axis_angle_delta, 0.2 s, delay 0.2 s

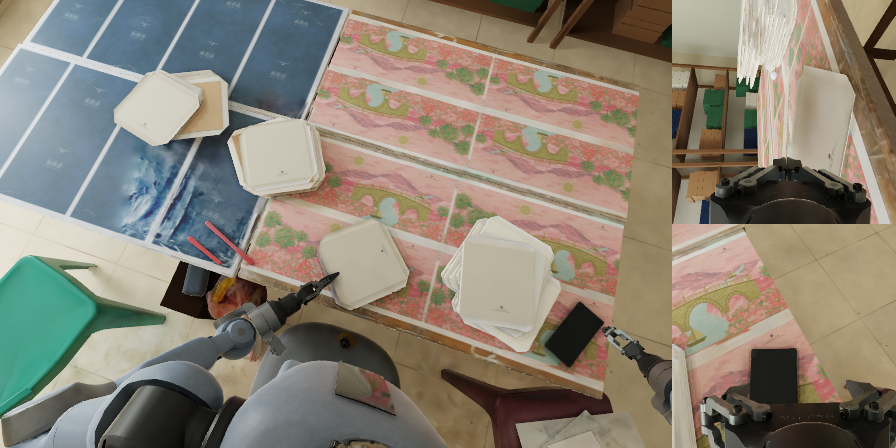R 343 -607 126, 38 -19 -91, -45 -89 0, 102. L 296 90 62, 78 -60 -20, -16 12 -98, 2. Camera 163 57 994, 27 8 -96, 31 -95 1

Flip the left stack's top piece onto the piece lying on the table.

right position: 0.0 0.0 0.0; gripper: 10.3
left position: 0.1 0.0 -1.1; rotation: -0.52 -0.47 0.71 0.3; gripper: 0.0
